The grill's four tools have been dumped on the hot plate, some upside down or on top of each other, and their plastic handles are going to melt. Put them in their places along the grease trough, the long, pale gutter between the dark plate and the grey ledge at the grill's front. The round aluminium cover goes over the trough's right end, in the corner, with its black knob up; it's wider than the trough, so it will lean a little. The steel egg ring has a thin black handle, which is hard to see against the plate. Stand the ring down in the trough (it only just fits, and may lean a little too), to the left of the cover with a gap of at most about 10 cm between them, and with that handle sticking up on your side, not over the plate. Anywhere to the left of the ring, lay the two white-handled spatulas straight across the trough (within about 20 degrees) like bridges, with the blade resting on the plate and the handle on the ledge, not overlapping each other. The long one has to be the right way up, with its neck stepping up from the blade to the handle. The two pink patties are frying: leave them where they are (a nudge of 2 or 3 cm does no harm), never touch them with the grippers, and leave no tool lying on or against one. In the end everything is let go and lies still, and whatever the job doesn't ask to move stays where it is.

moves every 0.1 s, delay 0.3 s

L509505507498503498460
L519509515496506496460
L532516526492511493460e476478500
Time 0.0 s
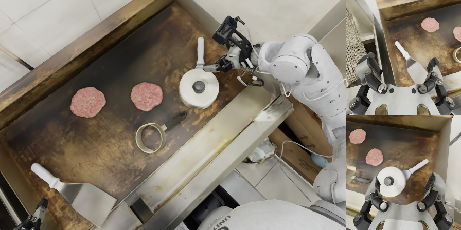C576 R531645338431559542555505584121e632643273 L404635223464559573590500544120e460643123

L540520534490514492461e468472505
L544523536488516492473
L548524538488517491487
L547521540489516491500e475488541
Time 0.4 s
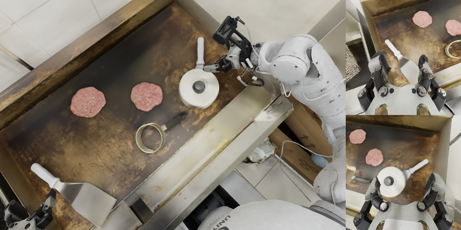C576 R531645338431559542555505584121e632643273 L416641232479568570595495532063e454639126

L547521540489516491500e477487545
L544521537488516494500
L545520537488516494500
L544519538488515494500e492489557
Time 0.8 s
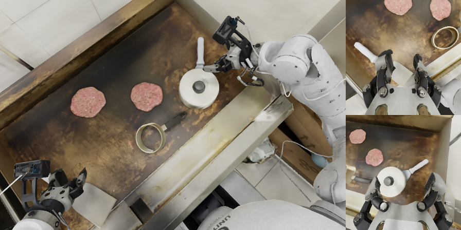C576 R531645338431559542555505584121e632643273 L435651247505580559598486511050e445634140

L543519537488515495500e491478554
L537519532488514496500
L535517530489513497500
L527513523491509497500e502481540
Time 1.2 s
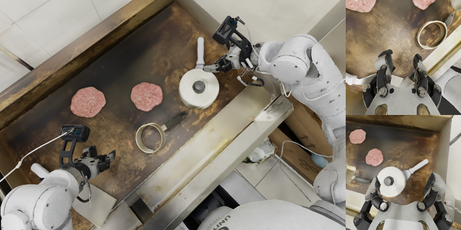C576 R531645338431559542555505584121e632643273 L453660262524588541597477493050e441631161

L519509517494507498500
L507505509497503500500
L503502503
hold
